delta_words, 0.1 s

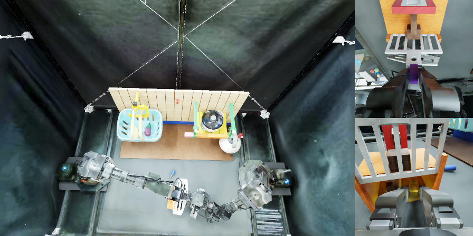R 55 1205 103, -88 26 39, 40 0 92, 17. L 69 1057 80, 41 91 -7, 19 -1 98, 12. Camera 1228, 2 90 44, 100 -2 0

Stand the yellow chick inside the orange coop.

R left 4 down 1 away 5 cw 1 close 17 L right 0 close 12
